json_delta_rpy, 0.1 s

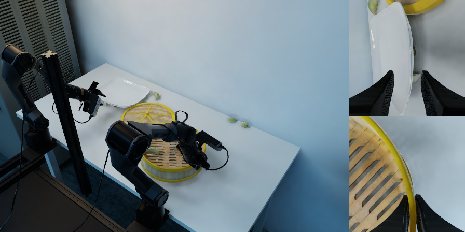R 220 -325 89, 31 -7 -95, -19 -98 1, 8. L 311 260 83, 76 -9 -64, -65 -3 -76, 34. Camera -473 -721 978, 63 45 -63, 58 -81 0

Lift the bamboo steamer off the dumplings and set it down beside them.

{"right": {"position": {"x": -2.0, "y": 0.7, "z": -7.6}, "rotation": {"roll": 0.0, "pitch": -0.1, "yaw": -0.2}, "grip": 0.00}, "left": {"grip": 0.34}}
